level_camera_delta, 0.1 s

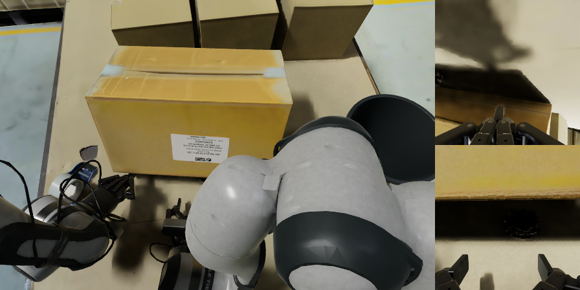R -70 829 182, 6 45 89, 100 0 -7, 89. L -259 791 254, 39 51 77, -92 19 34, 0. Camera 864, 0 91 41, 100 0 0

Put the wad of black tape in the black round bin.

R500500500500500500500 L500485505504499501499
